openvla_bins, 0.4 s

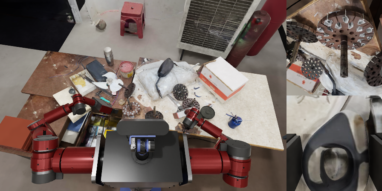R 286 143 1361, -16 15 97, 93 -31 21, 48. L -213 95 1206, 63 29 72, -62 -36 69, 77. Camera 1255, 1 -52 -85

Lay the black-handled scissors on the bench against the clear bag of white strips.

128 134 124 128 134 134 9 128 128 128 128 128 128 255
